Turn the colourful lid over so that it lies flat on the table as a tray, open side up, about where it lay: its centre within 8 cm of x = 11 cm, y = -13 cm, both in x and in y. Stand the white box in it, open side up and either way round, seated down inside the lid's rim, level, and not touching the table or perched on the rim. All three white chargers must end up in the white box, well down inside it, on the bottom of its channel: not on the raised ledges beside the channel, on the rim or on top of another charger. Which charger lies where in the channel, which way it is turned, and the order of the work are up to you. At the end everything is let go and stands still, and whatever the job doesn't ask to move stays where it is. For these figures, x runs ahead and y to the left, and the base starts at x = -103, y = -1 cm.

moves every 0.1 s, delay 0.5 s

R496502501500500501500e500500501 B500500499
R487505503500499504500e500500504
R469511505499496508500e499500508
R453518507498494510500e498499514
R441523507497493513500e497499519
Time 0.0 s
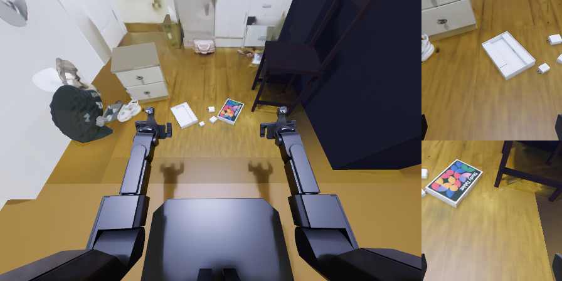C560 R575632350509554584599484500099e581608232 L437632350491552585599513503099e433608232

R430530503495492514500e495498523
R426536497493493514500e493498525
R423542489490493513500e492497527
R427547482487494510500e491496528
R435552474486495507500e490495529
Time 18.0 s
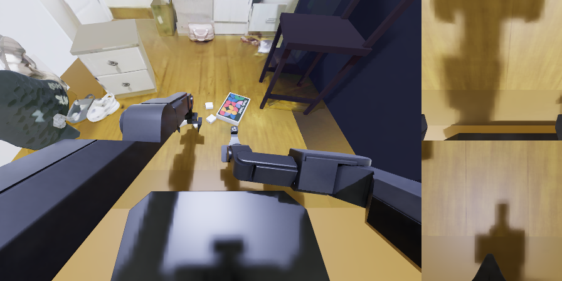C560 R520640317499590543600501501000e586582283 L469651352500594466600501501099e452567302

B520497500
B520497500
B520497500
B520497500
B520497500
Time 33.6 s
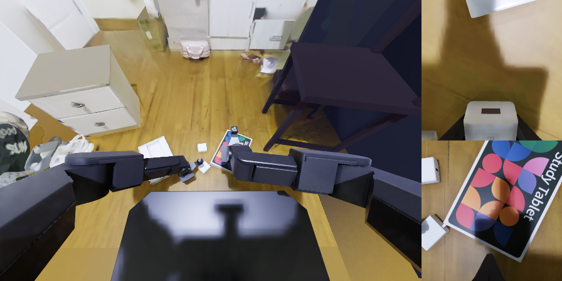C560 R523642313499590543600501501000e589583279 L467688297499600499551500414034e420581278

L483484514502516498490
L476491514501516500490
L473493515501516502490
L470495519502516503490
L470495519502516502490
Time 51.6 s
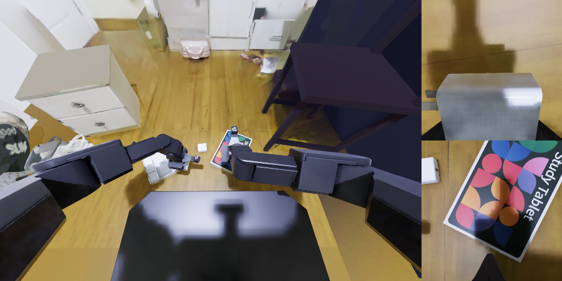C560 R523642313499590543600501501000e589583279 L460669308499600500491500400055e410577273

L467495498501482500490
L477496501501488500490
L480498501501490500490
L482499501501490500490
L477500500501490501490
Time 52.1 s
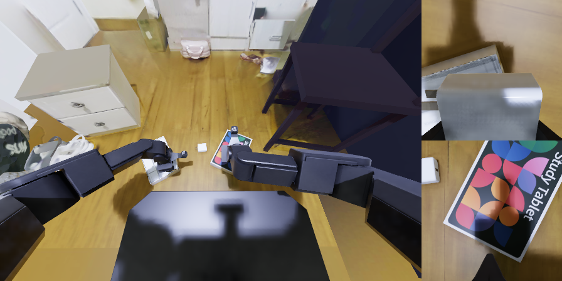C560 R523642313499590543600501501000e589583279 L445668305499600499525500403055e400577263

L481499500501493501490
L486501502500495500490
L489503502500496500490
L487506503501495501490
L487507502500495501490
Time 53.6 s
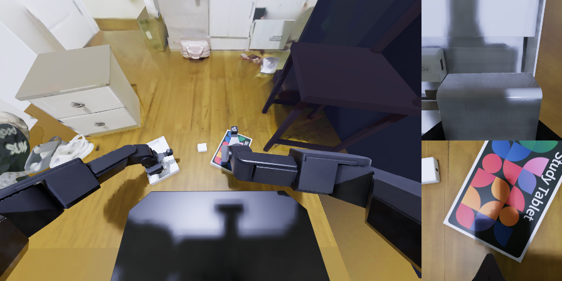C560 R523642313499590543600501501000e589583279 L431672304499600500551500414055e394576256

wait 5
L500504501
L499507501
L499508500
L499506500
L499506500
L499507500
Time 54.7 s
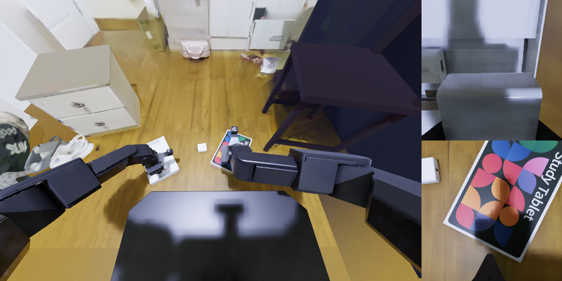C560 R523642313499590543600501501000e589583279 L431672304499600500551501414055e395576256

L499508501500499500490
L499509500
L499509500
L499509500
L499507500
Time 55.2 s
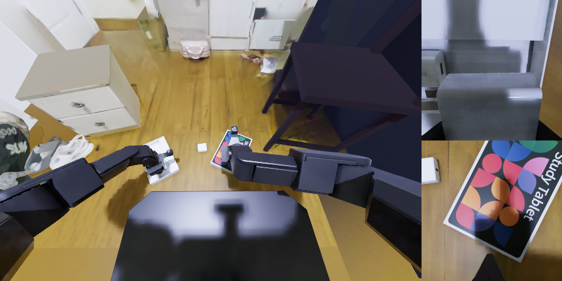C560 R523642313499590543600501501000e589583279 L431675304500600501552501415055e396577256

L499507499
L499508500
L500509500
L500508501
L500507502
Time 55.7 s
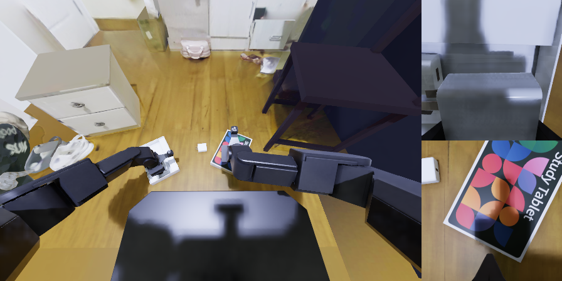C560 R523642313499590543600501501000e589583279 L430679305500600501553501415055e398579257

L499507503
L499507503
L499506504
L500506504
L500505504
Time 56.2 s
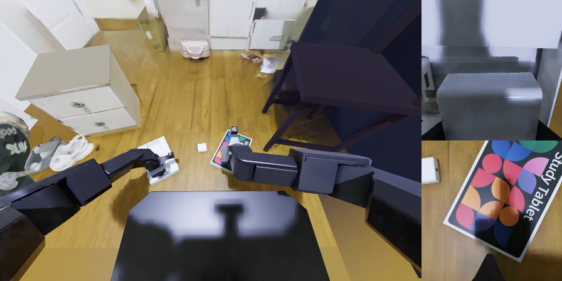C560 R523642313499590543600501501000e589583279 L430683304500600500553500415055e400580258

L500506504
L499506504
L499504504
L499500504
L499499505
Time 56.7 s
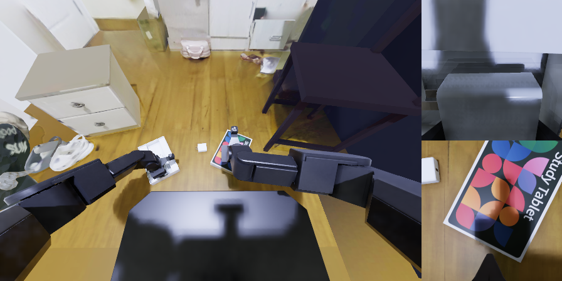C560 R523642313499590543600501501000e589583279 L430686303500600500553500415055e402582259

L500498505
L500498505
L500498505
L500499504
hold
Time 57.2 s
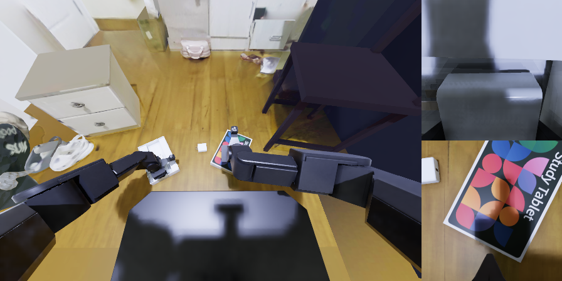C560 R523642313499590543600501501000e589583279 L430689303500600500554500416055e404583260

hold
hold
L500501500500500500516
L500501500500500500516
L500501500500500500513
hold
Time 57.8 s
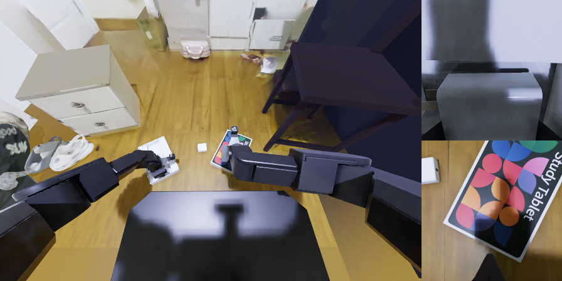C560 R523642313499590543600501501000e589583279 L430688305500600501553501415055e404582261

hold
hold
hold
L500498500
L500496500
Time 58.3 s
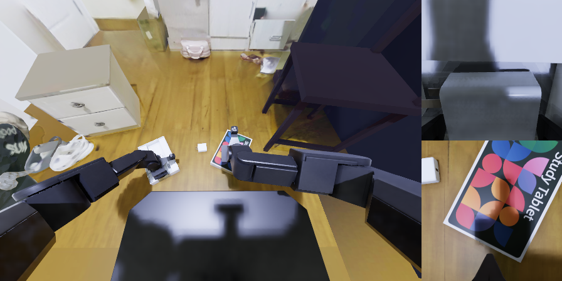C560 R523642313499590543600501501000e589583279 L430688305500600501553501415070e404582261

L500488500
L501480501
L502470502
L500465502
L513468505502504497512
L525474506502507495512
L535483511502508494508
L538488516503508495500
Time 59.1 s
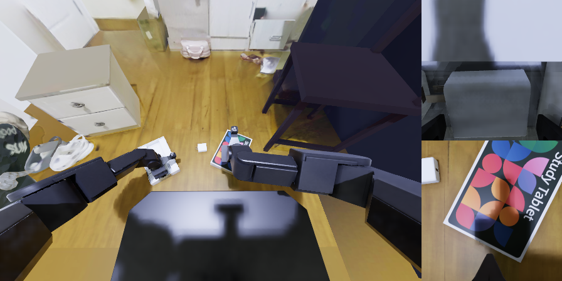C560 R523642313499590543600501501000e589583279 L432684305499600499552500415070e402581260

L541492517503508495500
L544496512502509494500
L540498511502508495500
L536499513502508496500
L522500509501505498500
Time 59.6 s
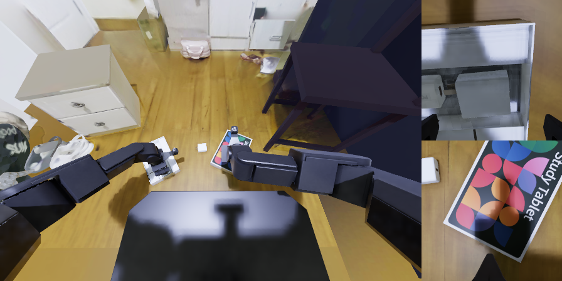C560 R523642313499590543600501501000e589583279 L439673307502600500546499411081e399578260

L522500508501504498500
L525501508501506498500
L535500511501508497500e522500520
L527499509501505497500e516499516
L518501508501504498500
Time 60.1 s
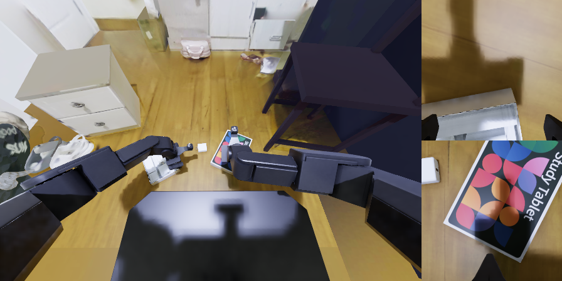C560 R523642313499590543600501501000e589583279 L458670314512599503533499405081e407580267

L514506505500503498500
L518507506500504499500
L520504506501504498500
L509502504
L502506502
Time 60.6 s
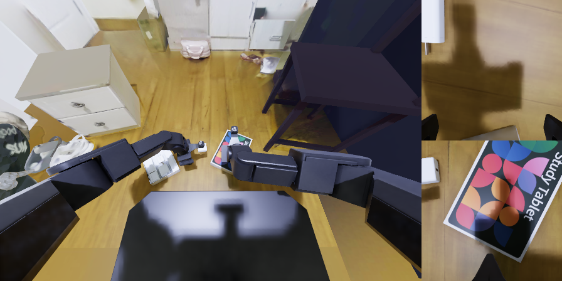C560 R523642313499590543600501501000e589583279 L471670319517599504523500403081e416581274

L501509501500501500500
L505509501
L506507502
L504506502
L501506501
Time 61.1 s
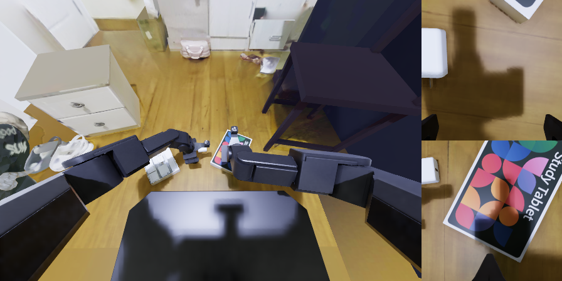C560 R523642313499590543600501501000e589583279 L478671321520598504518500402081e421581278

L499508500
L499507500
L500504500
hold
hold
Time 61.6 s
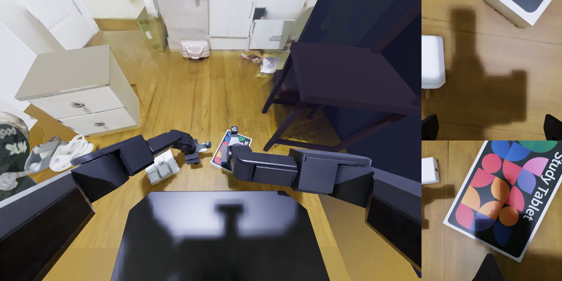C560 R523642313499590543600501501000e589583279 L480674322521598504516500401081e425582279

hold
B505498500
B509496500
B513495500
B517493500
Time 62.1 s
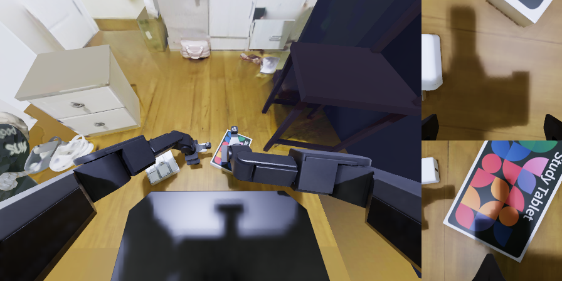C560 R523642313499590543600501501000e589583279 L480676321520598503516500401081e426582280

B518493500
B518492500
B518492500
B518492500
B518493500
B518493500
B518493500
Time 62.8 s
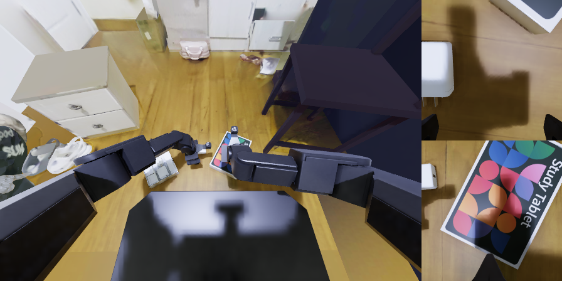C560 R524641316498590543600501503000e590583283 L481676324520598504518500402081e428582281

B518493500
B518492500
B518492500
B518492500
B518492500
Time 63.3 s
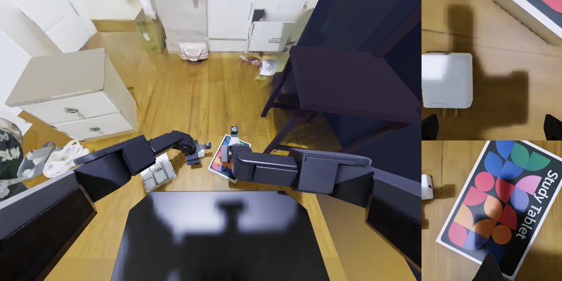C560 R523642318499590543600501501000e589583283 L480676327520598504516500401081e426582285

B518493500
B518493500
B514494500
B509496500
B505498500
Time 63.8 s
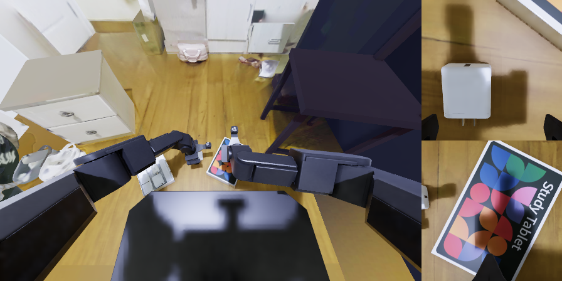C560 R521645312499590543600501501000e587586278 L479679321520598503516500401081e425585279

hold
hold
hold
L499504501500501500500
L499506501
